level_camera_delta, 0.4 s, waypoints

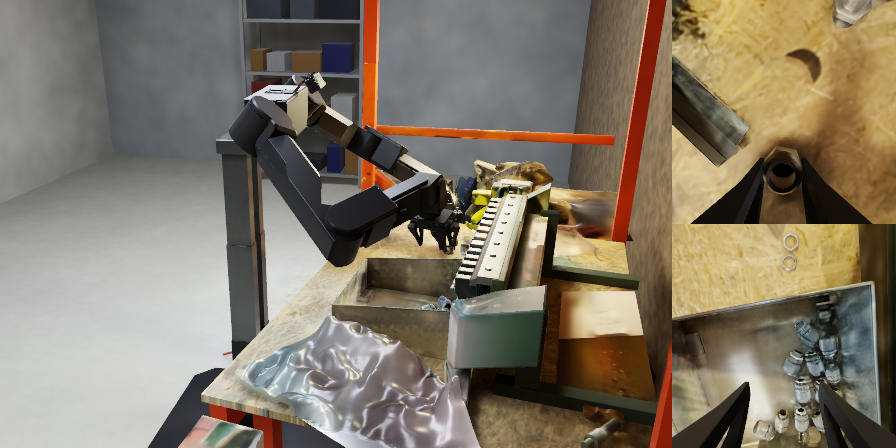R 245 611 1528, 11 98 18, 87 0 -50, 52. L 363 778 1909, 18 88 -43, -92 0 -38, 28. Base. Camera 797, 0 34 94, 100 0 0

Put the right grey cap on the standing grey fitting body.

R500499501501499500500 L490460480496515494472 B500500500
